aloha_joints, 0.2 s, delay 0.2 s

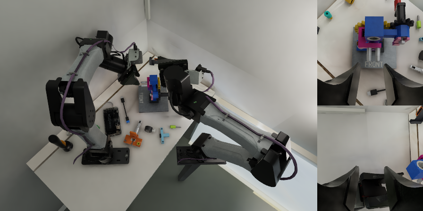R joints 46 50 40 -7 42 95, 282 -37 277, 98 5 -21, -20 -13 -97, 43. L joints -4 91 74 -64 55 79, 291 65 173, 3 -82 -57, -100 -3 -1, 40. Camera -192 -8 837, 47 -2 -88, -2 -100 1
[-0.073, 1.583, 1.296, -1.122, 0.954, 1.387, 0.46, 0.810, 0.867, 0.700, -0.119, 0.737, 1.651, 0.50]

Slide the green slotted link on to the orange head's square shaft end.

[-0.068, 1.584, 1.305, -1.140, 0.958, 1.393, 0.46, 0.780, 0.790, 0.662, -0.055, 0.632, 1.470, 0.50]
